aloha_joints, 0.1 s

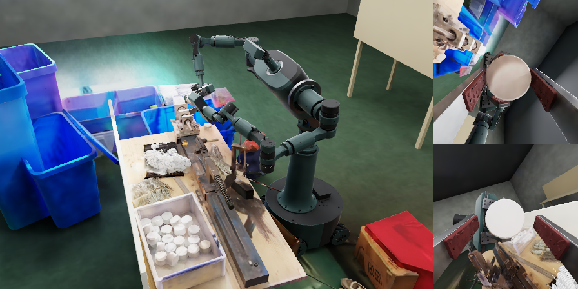R joints 36 57 121 103 -85 -77 11, 444 -131 373, 56 78 27, 79 -41 -46, 66. L joints -36 79 -2 -87 -120 10 -86, 458 -93 376, 15 -98 -12, 51 -3 86, 48. Camera 928 1533 1268, -29 -77 -56, -94 35 0
[-0.626, 1.373, -0.043, -1.518, -2.087, 0.173, -1.505, 0.56, 0.635, 0.993, 2.113, 1.796, -1.490, -1.346, 0.200, 0.77]

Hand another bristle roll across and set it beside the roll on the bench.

[-0.634, 1.378, -0.047, -1.512, -2.094, 0.185, -1.513, 0.43, 0.638, 1.043, 2.156, 1.774, -1.436, -1.303, 0.197, 0.77]
